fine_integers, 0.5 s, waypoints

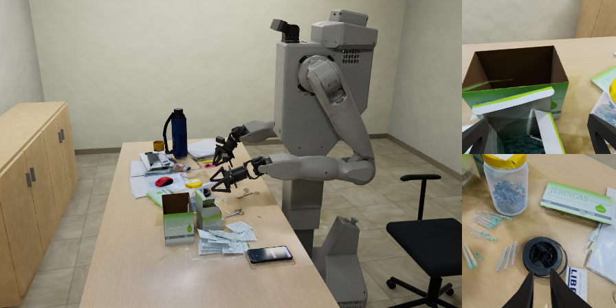R 415 -141 147, 64 55 -54, 70 -71 10, 15. L 455 227 200, 93 -3 -36, -4 -100 -1, 89. Camera 574 1788 904, -12 -93 -34, -99 12 0
41473,-14077,14724,-23173,-10160,-13274,1473,45544,22698,20006,25766,-550,17690,8875

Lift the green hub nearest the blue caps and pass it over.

40299,-5826,10453,-19073,-16271,-8831,1538,45641,22575,20226,25764,-542,17689,8875
